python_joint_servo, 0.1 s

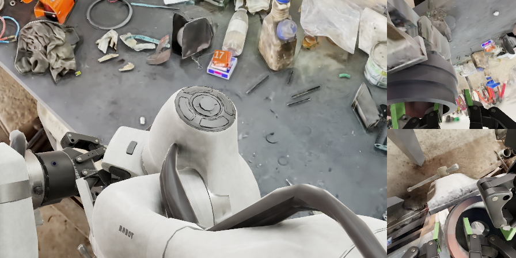R joints 55 -5 -13 -141 21 143 -99, 359 60 194, -3 28 -96, 81 57 15, 38. L joints -42 -17 24 -157 -118 157 -26, 447 109 211, 55 -63 -55, 81 57 15, 39. Camera 68 -66 956, 53 7 -85, 14 -99 0
right.servo_j([0.958, -0.091, -0.233, -2.457, 0.362, 2.502, -1.737])
right.gripper.move(0.038)
left.servo_j([-0.739, -0.304, 0.418, -2.734, -2.051, 2.742, -0.453])
left.gripper.move(0.039)

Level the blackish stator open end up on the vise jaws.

right.servo_j([0.958, -0.093, -0.235, -2.454, 0.362, 2.497, -1.739])
right.gripper.move(0.000)
left.servo_j([-0.739, -0.307, 0.417, -2.732, -2.043, 2.744, -0.461])
left.gripper.move(0.000)
